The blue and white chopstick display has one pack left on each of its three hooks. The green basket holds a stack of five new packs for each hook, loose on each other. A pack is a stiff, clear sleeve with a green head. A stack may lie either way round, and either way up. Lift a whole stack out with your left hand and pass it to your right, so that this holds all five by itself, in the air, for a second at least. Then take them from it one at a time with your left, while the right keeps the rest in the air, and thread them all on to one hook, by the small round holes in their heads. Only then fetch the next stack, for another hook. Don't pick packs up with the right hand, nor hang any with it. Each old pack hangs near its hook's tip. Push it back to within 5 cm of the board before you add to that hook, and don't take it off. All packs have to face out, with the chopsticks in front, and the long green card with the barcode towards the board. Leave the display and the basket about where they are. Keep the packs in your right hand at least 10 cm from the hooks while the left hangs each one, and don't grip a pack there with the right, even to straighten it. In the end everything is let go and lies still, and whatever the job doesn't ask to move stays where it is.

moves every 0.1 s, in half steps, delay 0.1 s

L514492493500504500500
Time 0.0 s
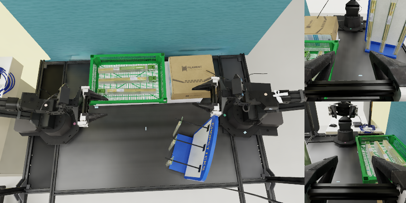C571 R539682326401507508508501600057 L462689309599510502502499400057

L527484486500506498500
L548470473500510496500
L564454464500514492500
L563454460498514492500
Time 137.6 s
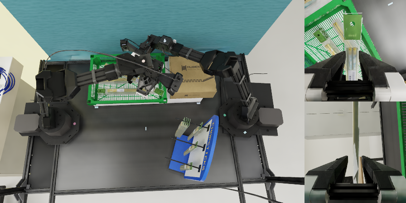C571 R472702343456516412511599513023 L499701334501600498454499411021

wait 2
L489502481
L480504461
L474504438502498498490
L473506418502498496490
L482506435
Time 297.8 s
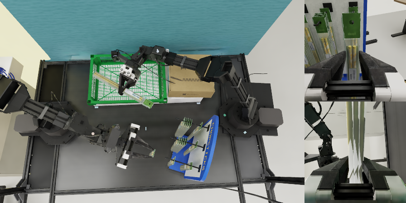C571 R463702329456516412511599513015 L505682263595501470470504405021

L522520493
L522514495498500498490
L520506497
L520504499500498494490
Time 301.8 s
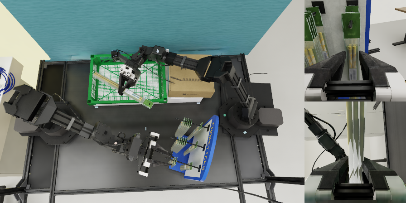C571 R463702329456516412511599513015 L522689258596498471471503404031

hold
L500496502
hold
L480496507500500500517
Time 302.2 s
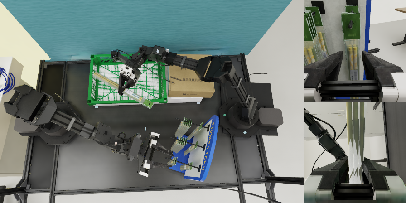C571 R463702329456516412511599513015 L523689258596498471471503404031

L461496512500500500517
L454500525507500512510
L460500534513500523500
L471504546518500533500
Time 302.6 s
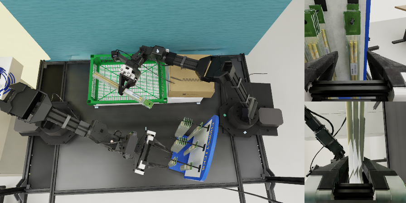C571 R463702329456516412511599513015 L518689261595504470470504405047

L479506553522500539500
L481508557523500543500
L481498557522502541500
L477494557520502541500
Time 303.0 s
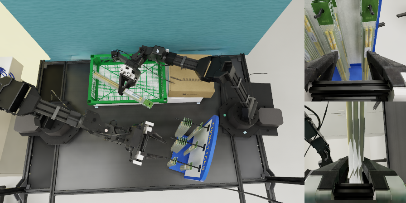C571 R463702329456516412511599513015 L514691271591532473469508405047

L475492557518504541500
L470494560517504543500
L468490560515504543500
L466492562517504543500
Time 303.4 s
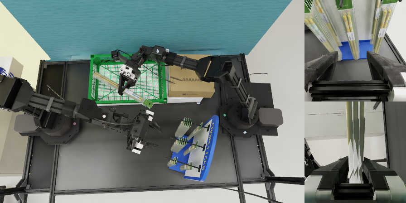C571 R463702329456516412511599513015 L509692281578558476466509407047

L466492562518506541500
L468492566518506541500
L470496566517506543500
L472504568517506545500
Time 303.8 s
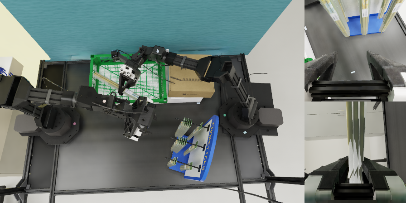C571 R463702329456516412511599513015 L504691293561577482461509408047

L472506568517508545500
L472506570517508545500
L470504570517508545500
L466504570515508545500
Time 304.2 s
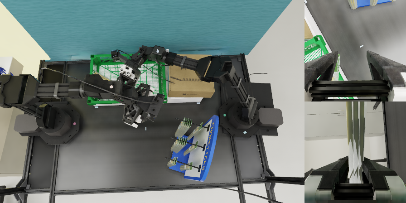C571 R463702329456516412511599513015 L498691306537592489455508411047

L464502570515508545500
L473500544510506531500
L474504538506504528500
L474504532506506526500
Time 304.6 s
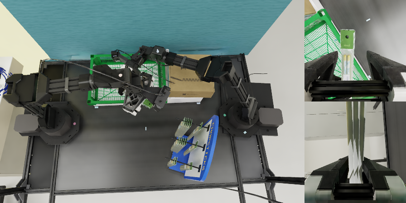C571 R463702329456516412511599513015 L493691316517598495452504412047

L472506538506504528500
L480502527505502520500
L487512513501502512500
L492520504502504506500
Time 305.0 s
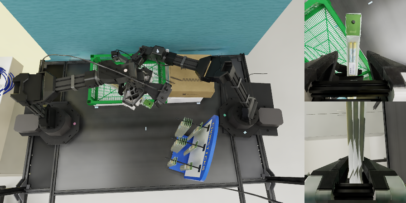C571 R463702329456516412511599513015 L489692321505600498451501413047

L492526502500504506500
L490528499500504506500
L490526501500502508500
L490526501500502508500
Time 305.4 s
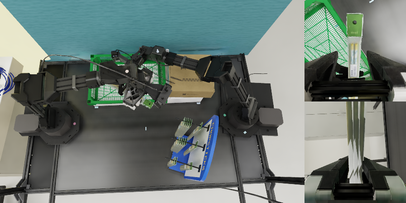C571 R463702329456516412511599513015 L489694322505600499451501413047

L490526501500502508500
L490524501500502506500
L490520499500504506492
L492512500500504504492
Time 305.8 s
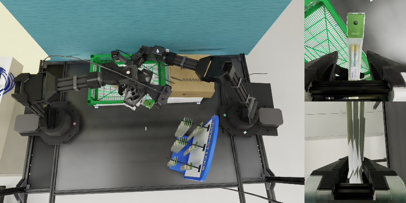C571 R463702329456516412511599513015 L489697322503600499451501413045

L492512498498502504494
L492510498
L490510497
L492506498
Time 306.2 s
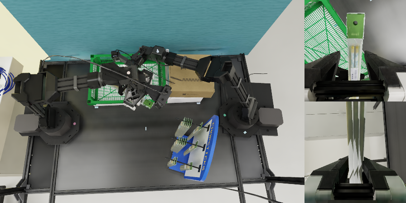C571 R463702329456516412511599513015 L488698322502600499450500413040

L496502498
hold
hold
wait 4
L498498498500500500460
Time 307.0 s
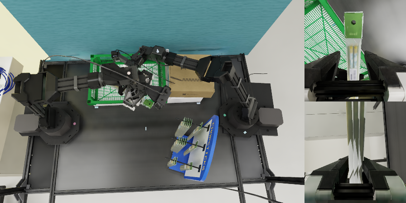C571 R463702329456516412511599513015 L488698322501600498450499413040

L500500500500500500460
L500498500500500500474
L500500500502500500480
L500498500502500500480
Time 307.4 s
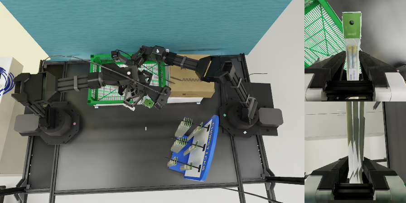C571 R463702329456516412511599513015 L488698322501600498450499413021

L500498500500500500480
R502500502500500500522
R500500500500500500522
R500500502500500500513
hold
